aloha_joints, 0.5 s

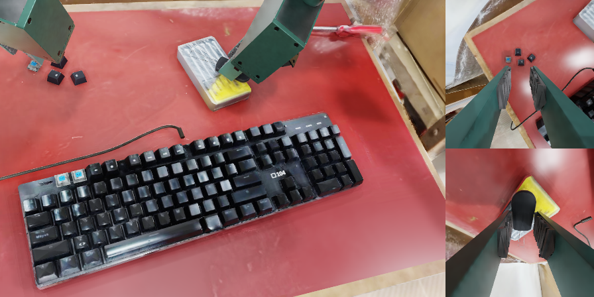R joints -55 104 99 -52 -4 71 140, 529 -53 55, 19 27 -95, -81 59 0, 26. L joints 46 84 -54 -73 -23 84 -18, 534 213 103, 34 -20 -92, -50 -87 0, 25. Camera 169 145 509, 43 -28 -86, -23 -95 19
[0.810, 1.464, -0.942, -1.274, -0.397, 1.459, -0.320, 0.31, -0.954, 1.824, 1.735, -0.909, -0.073, 1.241, 2.452, 0.32]

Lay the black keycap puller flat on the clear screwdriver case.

[0.810, 1.464, -0.942, -1.274, -0.397, 1.459, -0.320, 0.30, -0.953, 1.807, 1.698, -0.847, -0.046, 1.183, 2.477, 0.18]
